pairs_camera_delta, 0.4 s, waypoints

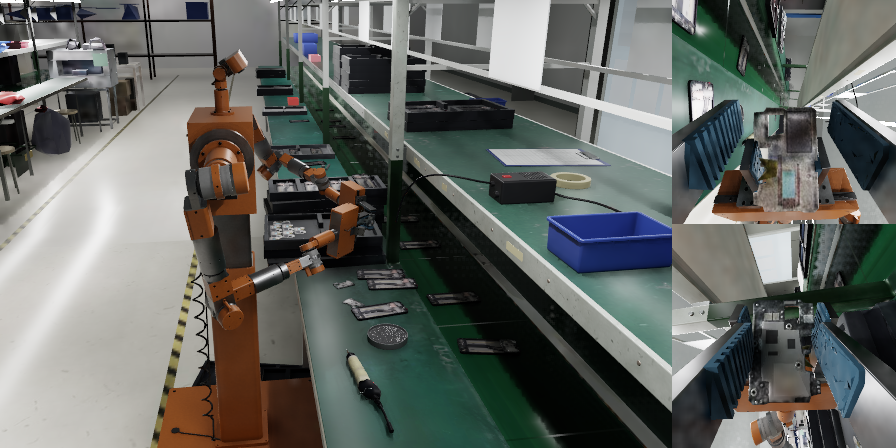R 91 -9 1966, 61 -26 75, -11 91 40, 39. L 116 -19 1992, 55 38 -74, 9 -91 -41, 57. Camera 899, 0 -94 -34

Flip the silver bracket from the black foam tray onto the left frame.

R: rotation rx=+0.1 ry=+0.1 rz=+0.0 grip=-39 | L: position x=+0 y=+0 z=+0 grip=+31
